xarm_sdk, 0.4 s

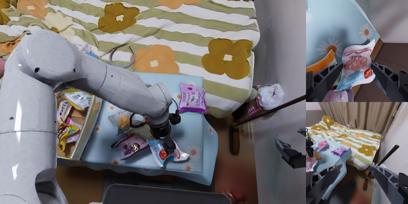R 259 -399 226, 75 34 -57, 42 -91 0, 79. L 226 -18 62, -37 -22 -90, -76 -49 43, 69. Camera 91 15 881, 35 3 -94, 9 -100 0
right.set_servo_cartesian([259.4, -398.7, 226.3, 179.5, -54.9, 25.0])
right.set_gripper_position(850)
left.set_servo_cartesian([225.8, -18.2, 62.0, 154.6, 0.6, -57.5])
left.set_gripper_position(748)

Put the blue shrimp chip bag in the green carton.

left.set_servo_cartesian([232.9, 76.1, 140.2, 158.4, -1.5, -60.9])
left.set_gripper_position(717)
